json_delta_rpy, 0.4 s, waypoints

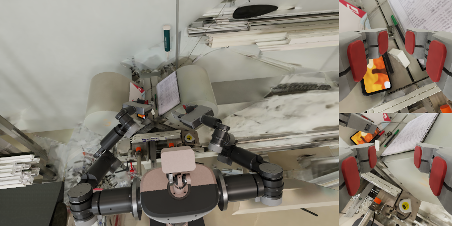R 517 -69 390, 70 37 -62, 47 -88 0, 71. L 662 121 291, 66 -28 -70, -39 -92 0, 33. Camera -197 33 1428, 56 -3 -83, -10 -99 -3

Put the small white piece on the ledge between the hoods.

{"right": {"rotation": {"roll": 0.0, "pitch": 0.0, "yaw": -0.1}, "grip": 0.66}, "left": {"position": {"x": -60.3, "y": 16.3, "z": 52.7}, "rotation": {"roll": 1.3, "pitch": 2.9, "yaw": -0.8}, "grip": 0.60}}
